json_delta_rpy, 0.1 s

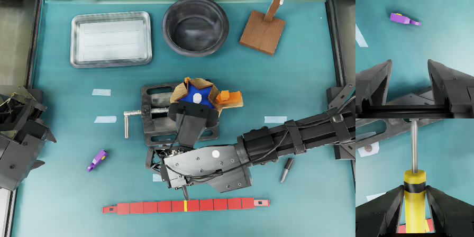R -102 -4 76, 12 -6 -99, -20 -98 3, 22. L -87 266 182, -11 -23 -97, -92 39 1, 40. Camera -139 0 674, 23 2 -97, 0 -100 -2

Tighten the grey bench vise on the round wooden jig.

{"right": {"grip": 0.00}}
